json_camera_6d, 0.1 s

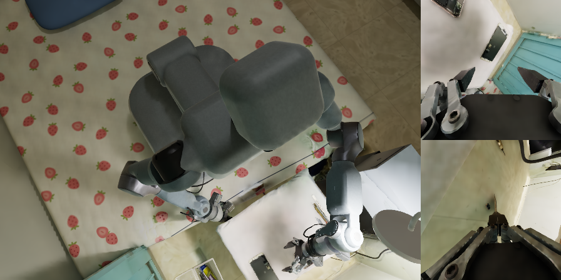R 145 438 1381, 67 48 57, 59 12 -80, 2. L 290 472 1056, -47 55 69, -29 64 -71, 92. Camera 1516, 0 -22 -98
{"right": {"position": [0.145, 0.438, 1.381], "rotation": [0.452, -0.870, 0.199, 0.589, 0.123, -0.799], "gripper": 0.002}, "left": {"position": [0.290, 0.472, 1.056], "rotation": [0.833, 0.533, 0.147, -0.285, 0.642, -0.712], "gripper": 0.092}}

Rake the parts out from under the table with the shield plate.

{"right": {"position": [0.108, 0.420, 1.375], "rotation": [0.417, -0.887, 0.199, 0.667, 0.149, -0.730], "gripper": 0.000}, "left": {"position": [0.290, 0.472, 1.056], "rotation": [0.833, 0.533, 0.147, -0.286, 0.642, -0.711], "gripper": 0.092}}
